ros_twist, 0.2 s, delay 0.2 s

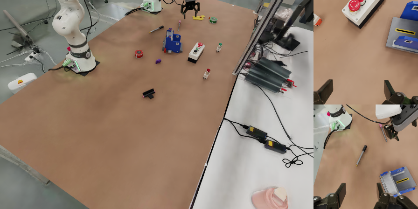R 375 -25 392, -31 44 -84, 95 11 -29, 59. L 478 222 178, 25 -12 -96, -77 -62 -13, 88. Camera 859 -1163 863, -24 55 -80, 88 47 6

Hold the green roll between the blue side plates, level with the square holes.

right_twist: {linear: {x: -0.053, y: 0.017, z: -0.026}, angular: {x: 0.14, y: -0.27, z: 0.06}}
right_gripper: {position: 0.059}
left_twist: {linear: {x: 0.042, y: 0.117, z: -0.029}, angular: {x: 0.07, y: 0.17, z: 0.14}}
left_gripper: {position: 0.087}
